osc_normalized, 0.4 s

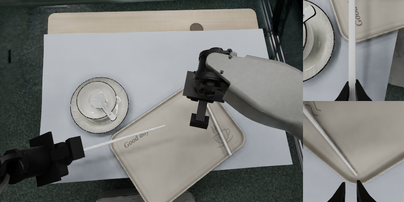R 549 -173 99, 0 -20 -98, 28 94 -20, 13. L 408 175 130, 11 -48 -87, -97 -23 1, 6. Camera 411 21 671, 22 -8 -97, -6 -100 7

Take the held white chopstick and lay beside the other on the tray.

[0.016, 0.212, 0.142, 0.077, -0.058, -0.430, 0.59, 0.193, -0.025, 0.004, 0.000, 0.000, 0.000, 1.00]
